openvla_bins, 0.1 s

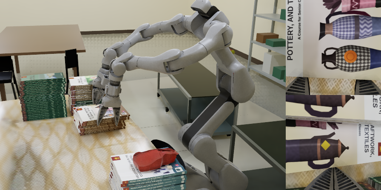R -305 59 2168, -30 94 17, -89 -22 -40, 0. L -197 158 1889, -20 91 37, 92 4 39, 95. Camera 893, 0 -94 -34

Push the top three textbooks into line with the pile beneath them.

128 128 128 128 128 128 0 127 127 131 128 128 128 204
